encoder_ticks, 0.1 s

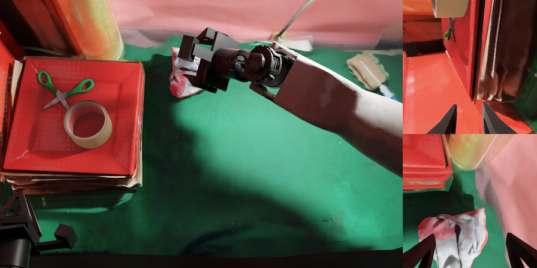R joints -48 -35 72 92 -24 -28 17, 632 54 118, 45 64 -62, 89 -29 35, 72. L joints -54 25 16 -132 -62 13 13, 336 381 124, 92 10 -38, -39 -1 -92, 26. Camera 166 49 946, 34 -1 -94, -3 -100 0
1502,1655,2866,3099,1771,1730,2237,72,1430,2335,2226,543,1341,2196,2192,26

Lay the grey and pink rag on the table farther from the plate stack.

1524,1668,2834,3099,1712,1645,2209,79,1433,2331,2235,542,1339,2174,2211,25
